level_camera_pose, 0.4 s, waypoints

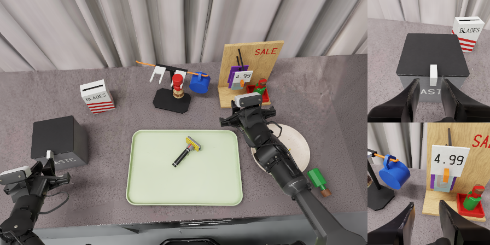R 156 669 411, -19 41 89, 98 -3 22, 30. L -406 693 224, -18 48 86, 98 0 20, 27. Camera 848, -2 89 46, 100 2 0
R539667353481541589598497522030 L399673306482548586598500520027

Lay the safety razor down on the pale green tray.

R520692329444547568574491567039 L400673306483548586598500519028
